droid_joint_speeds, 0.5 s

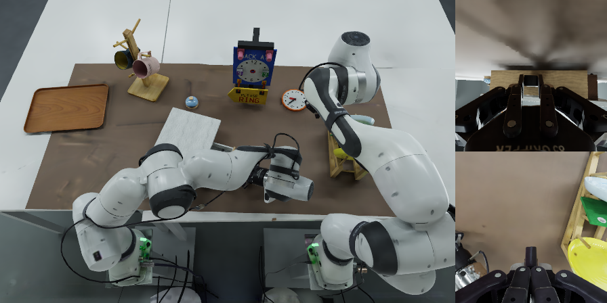R joints -11 -28 19 -125 9 100 0, 404 -311 297, 0 0 -100, 13 -99 0, 1. L joints -69 41 -17 -89 46 77 25, 297 -25 32, 43 75 -50, -88 48 -4, 25. Camera -168 -4 1145, 44 1 -90, 2 -100 0

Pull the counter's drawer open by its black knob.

[0.00, 0.00, 0.00, 0.00, 0.00, 0.00, 0.00, 1.00, 0.01, 0.00, -0.01, 0.00, 0.00, 0.00, -0.01, 1.00]
